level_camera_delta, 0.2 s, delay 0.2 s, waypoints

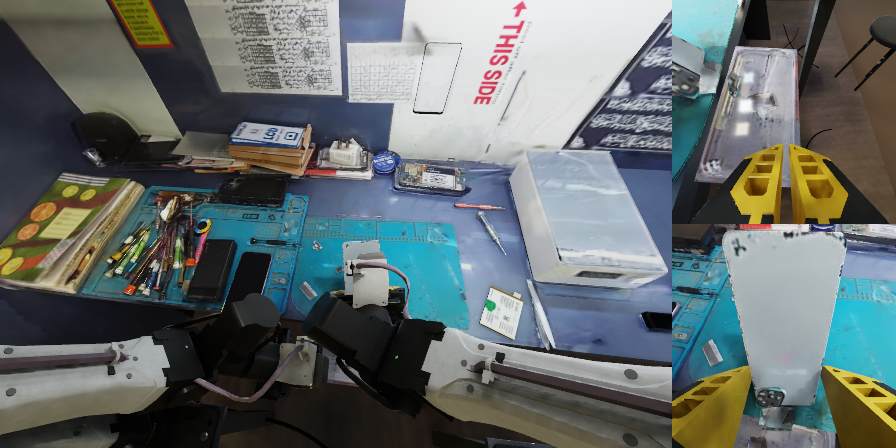R 26 509 175, -5 70 71, 100 0 7, 67. L -68 563 58, 69 72 -7, -9 -1 -100, 4. Camera 560, -4 84 54, 100 5 0

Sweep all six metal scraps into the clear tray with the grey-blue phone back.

R510495440495501500480 L500500500500500500496
